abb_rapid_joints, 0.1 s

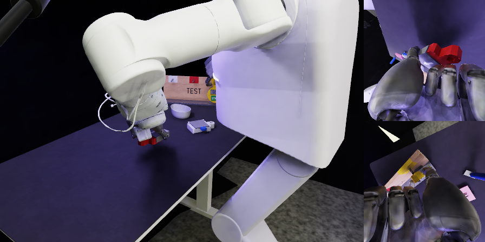R joints 129 -54 -73 103 -128 12 -11, 449 -389 122, 21 -62 -76, -86 -49 16, 43, tips -48 -72 200, -44 -121 199, -21 -78 100, -1 -80 94, 19 -82 88. L joints 65 -71 -12 114 -98 -8 -17, 348 163 69, -4 -42 -90, 100 -9 -1, 73, tips -41 63 203, -42 151 202, -12 79 104, 7 80 96, 27 83 87. Camera -261 777 498, 57 -72 -40, -78 -62 0
T_ROB_R: MoveAbsJ [129.0,-53.9,-73.3,103.4,-127.8,12.3,-10.8], vmax, fine, tool0;
T_ROB_R: g_MoveTo 42.5;
T_ROB_R: Set_thumb [-47.8,-71.5,199.7];
T_ROB_R: Set_index [-44.4,-121.0,198.9];
T_ROB_R: Set_middle [-21.1,-77.6,99.6];
T_ROB_R: Set_ring [-0.9,-80.1,93.9];
T_ROB_R: Set_little [19.0,-82.5,87.8];
T_ROB_L: MoveAbsJ [64.8,-71.0,-12.3,114.0,-97.9,-7.5,-17.2], vmax, fine, tool0;
T_ROB_L: g_MoveTo 72.9;
T_ROB_L: Set_thumb [-41.3,62.9,202.5];
T_ROB_L: Set_index [-41.9,151.2,201.6];
T_ROB_L: Set_middle [-12.2,78.6,103.9];
T_ROB_L: Set_ring [7.2,80.4,95.7];
T_ROB_L: Set_little [27.0,82.5,87.3];

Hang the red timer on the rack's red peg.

T_ROB_R: MoveAbsJ [130.3,-54.0,-73.0,106.9,-127.0,15.1,-12.5], vmax, fine, tool0;
T_ROB_R: g_MoveTo 45.5;
T_ROB_R: Set_thumb [-47.8,-71.7,199.7];
T_ROB_R: Set_index [-44.3,-120.8,198.9];
T_ROB_R: Set_middle [-21.2,-77.7,99.4];
T_ROB_R: Set_little [18.9,-82.6,87.7];
T_ROB_L: MoveAbsJ [65.1,-71.3,-12.1,114.4,-97.7,-7.1,-17.3], vmax, fine, tool0;
T_ROB_L: g_MoveTo 57.1;
T_ROB_L: Set_little [27.1,82.5,87.4];
